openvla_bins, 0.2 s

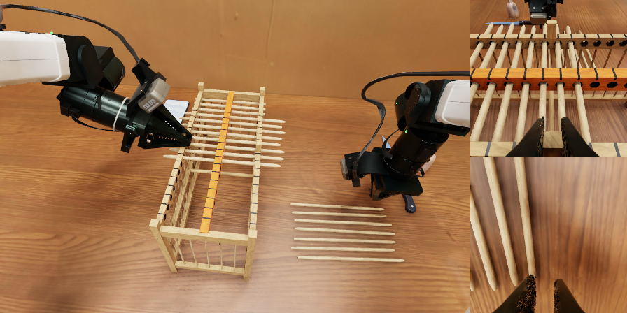R 304 78 568, -1 63 78, 8 -78 63, 14. L -92 -33 472, 90 36 26, -11 75 -65, 12. Camera 523, 2 -66 -75

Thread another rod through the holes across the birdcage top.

128 131 131 127 128 127 37 128 128 128 128 128 128 0
